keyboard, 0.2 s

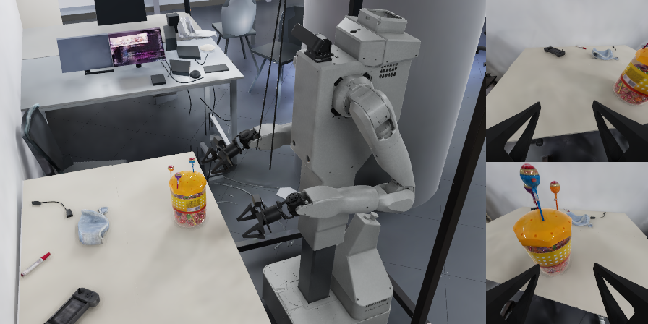R -147 1211 1736, -80 34 -50, -53 2 85, 84. L -1 1207 1347, -91 35 -19, -21 -1 98, 84. Camera 1397, 0 56 83, 100 0 0

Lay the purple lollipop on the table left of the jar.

R> a8 r24 s7 k1 q9 j1 x13 L> a37 r25 w38 e9 j1 x12
